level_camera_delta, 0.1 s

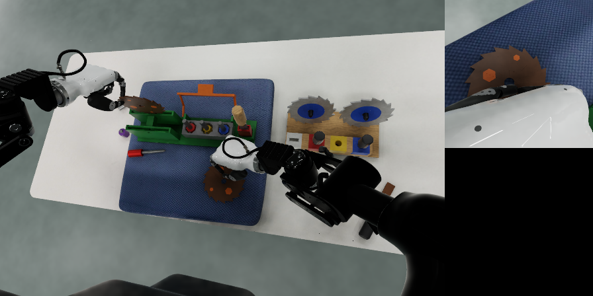R -141 674 108, -51 76 -41, -72 -11 68, 0, tips -36 136 215, -32 151 203, -40 120 159, -60 125 150, -80 130 142. L -364 537 281, 34 94 -8, 17 3 99, 3, tips 36 135 218, 33 155 206, 41 123 159, 61 128 151, 82 135 145. Camera 745, -20 95 25, 98 20 0

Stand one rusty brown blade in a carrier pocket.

Rt500500500i500501500 L500504500500500500497t500500500i500500500
